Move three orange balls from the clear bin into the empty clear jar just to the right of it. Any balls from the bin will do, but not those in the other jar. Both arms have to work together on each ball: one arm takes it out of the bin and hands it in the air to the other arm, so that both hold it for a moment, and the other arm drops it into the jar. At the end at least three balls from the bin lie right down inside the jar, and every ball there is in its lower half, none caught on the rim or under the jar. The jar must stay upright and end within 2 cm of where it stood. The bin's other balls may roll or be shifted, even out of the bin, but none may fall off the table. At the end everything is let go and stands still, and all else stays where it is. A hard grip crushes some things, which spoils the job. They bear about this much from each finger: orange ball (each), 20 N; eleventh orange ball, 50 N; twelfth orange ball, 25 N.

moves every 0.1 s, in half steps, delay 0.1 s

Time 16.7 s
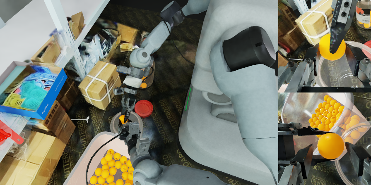C555 R480684338474561425463565566049e548629471 L480684342464535587592529526037e573604247

R499502498500500500488e484484503
R498500501502498499488
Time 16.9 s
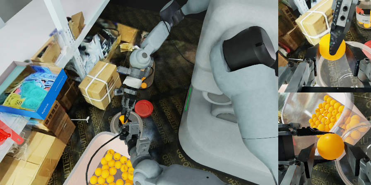C555 R480685338474561425462565566041e547628471 L480684342464535587592529526037e573604247

R500500500500500500492
hold
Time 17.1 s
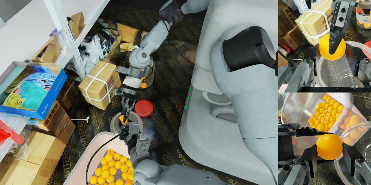C555 R480685338474561425463565566037e546627471 L480684342464535587592529526037e573604247

hold
hold
